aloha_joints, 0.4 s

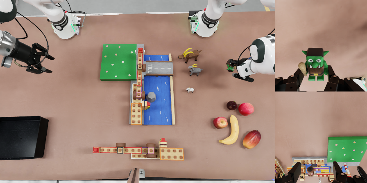R joints -2 -16 2 -131 33 113 78, 462 -404 333, -1 48 -88, -100 0 1, 68. L joints -31 11 44 -137 -3 115 33, 335 630 91, -50 -5 -86, -23 -95 19, 51. Camera 855 34 1047, -33 -1 -94, 0 100 -2
[-0.535, 0.190, 0.762, -2.389, -0.049, 2.006, 0.583, 0.57, -0.029, -0.288, 0.031, -2.287, 0.567, 1.964, 1.360, 0.76]

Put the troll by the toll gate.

[-0.537, 0.220, 0.671, -2.306, -0.204, 1.914, 0.780, 0.11, -0.029, -0.288, 0.031, -2.287, 0.567, 1.964, 1.360, 0.76]
